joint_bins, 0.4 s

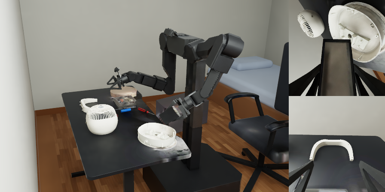R joints 3 6 -3 -114 -4 0 41, 438 -240 141, 94 -3 -34, -2 -100 3, 99. L joints -17 -106 -52 113 -37 29 -17, 270 420 160, 76 -29 -58, -38 54 -76, 65. Camera 908 1746 802, -32 -88 -34, -94 35 0

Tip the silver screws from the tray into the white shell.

128 128 128 128 128 128 128 252 128 151 162 150 181 77 139 138
